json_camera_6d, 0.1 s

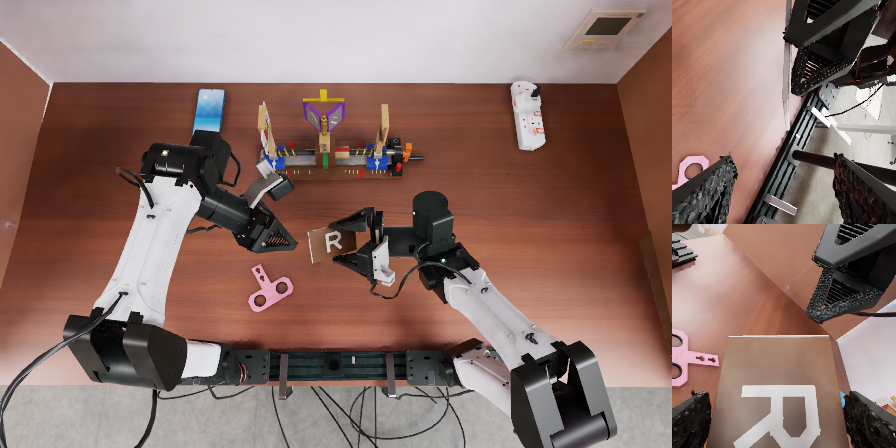R 3 36 713, -98 2 19, -10 -90 -42, 65. L -92 24 674, 72 40 56, 43 37 -82, 51. Camera 903, 0 -31 -95
{"right": {"position": [0.003, 0.036, 0.713], "rotation": [-0.159, 0.434, -0.887, -0.102, -0.901, -0.422], "gripper": 0.065}, "left": {"position": [-0.092, 0.024, 0.674], "rotation": [0.540, -0.837, -0.092, 0.433, 0.369, -0.822], "gripper": 0.051}}

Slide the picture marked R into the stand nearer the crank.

{"right": {"position": [0.007, 0.047, 0.722], "rotation": [-0.155, 0.429, -0.890, -0.113, -0.903, -0.415], "gripper": 0.024}, "left": {"position": [-0.079, 0.031, 0.682], "rotation": [0.543, -0.838, -0.063, 0.422, 0.336, -0.842], "gripper": 0.052}}
